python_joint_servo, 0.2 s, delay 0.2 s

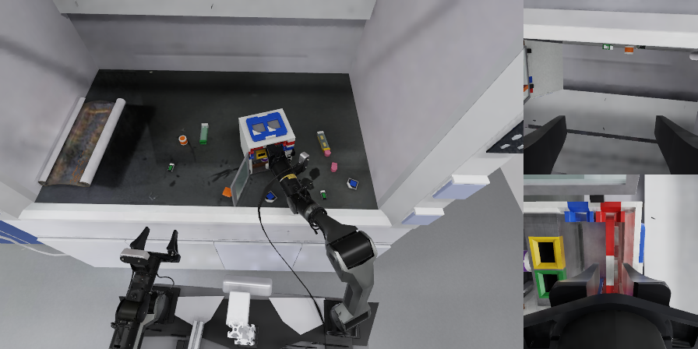R joints 29 108 -64 2 -38 90, 489 -38 148, 89 45 -2, 2 1 100, 26. L joints -4 0 3 -1 8 -3, 187 282 90, 99 -8 -7, 7 100 -7, 86. Camera -86 -37 940, 51 2 -86, 6 -100 1
right.servo_j([0.509, 1.893, -1.109, 0.030, -0.669, 1.566])
right.gripper.move(0.026)
left.servo_j([-0.062, -0.005, 0.047, -0.015, 0.135, -0.055])
left.gripper.move(0.086)

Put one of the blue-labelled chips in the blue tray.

right.servo_j([0.534, 1.755, -0.910, 0.031, -0.693, 1.455])
